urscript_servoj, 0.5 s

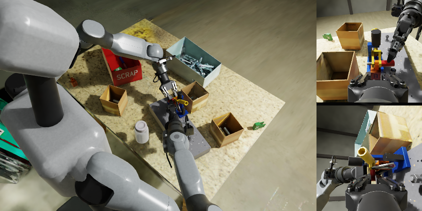R joints -21 32 -43 111 140 8 1, 521 1 119, 65 72 -26, -8 -28 -96, 15. L joints 149 68 -79 -54 -75 -19 59, 557 2 76, -16 -77 -61, -98 22 -2, 27. Camera -48 -480 1045, 43 44 -79, 71 -70 0
servoj([-0.3746, 0.5618, -0.7543, 1.9290, 2.4490, 0.1430, 0.0124]) # right
rq_move(213) # right
servoj([2.6071, 1.1919, -1.3746, -0.9369, -1.3006, -0.3237, 1.0333]) # left
rq_move(178) # left

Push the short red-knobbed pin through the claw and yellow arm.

servoj([-0.3741, 0.5627, -0.7539, 1.9289, 2.4510, 0.1470, 0.0139]) # right
rq_move(174) # right
servoj([2.6071, 1.1918, -1.3746, -0.9369, -1.3006, -0.3240, 1.0322]) # left
rq_move(145) # left
